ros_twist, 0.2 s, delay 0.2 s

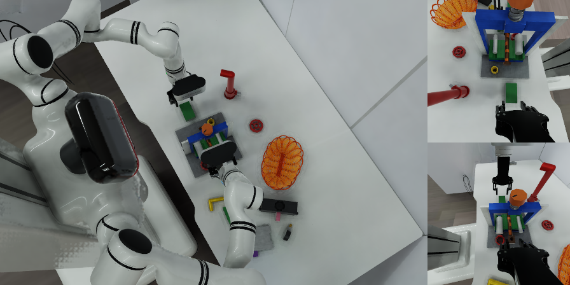R 294 -63 81, 5 50 -87, 99 -10 0, 32. L 300 182 46, -2 -15 -99, -99 10 0, 46. Camera 144 -314 1347, 13 24 -96, 87 -49 -1

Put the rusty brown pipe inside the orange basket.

right_twist: {linear: {x: 0.006, y: 0.023, z: -0.036}, angular: {x: 0.00, y: 0.00, z: 0.00}}
right_gripper: {position: 0.031}
left_twist: {linear: {x: 0.000, y: 0.000, z: 0.000}, angular: {x: 0.00, y: 0.00, z: 0.00}}
left_gripper: {position: 0.046}
